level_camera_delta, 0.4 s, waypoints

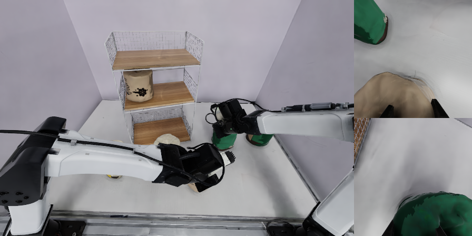R 209 480 483, -7 73 68, 91 -23 34, 37. L 126 478 258, 54 73 41, 37 23 -90, 40. Camera 590, 1 66 76, 100 -2 0

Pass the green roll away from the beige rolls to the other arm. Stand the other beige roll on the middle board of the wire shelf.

R499471491494499500496 L497470495498501502495
